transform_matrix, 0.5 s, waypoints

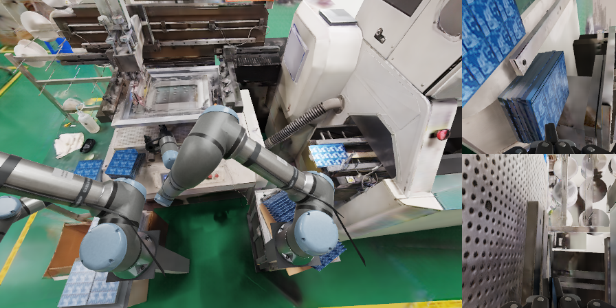R 609 274 262, 92 33 -22, 21 8 97, 7. L 351 648 159, 74 -51 -44, 37 -25 90, 0. Camera -92 -32 998, 55 -6 -83, -7 -100 2
right matrix: -0.341 0.208 0.917 0.609 0.940 0.081 0.331 0.274 -0.005 0.975 -0.223 0.262; gripper: 0.007
left matrix: 0.569 0.365 0.737 0.351 0.822 -0.249 -0.512 0.648 -0.004 0.897 -0.442 0.159; gripper: 0.000

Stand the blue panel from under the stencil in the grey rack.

right matrix: -0.341 0.162 0.926 0.607 0.940 0.056 0.336 0.274 0.002 0.985 -0.171 0.267; gripper: 0.000
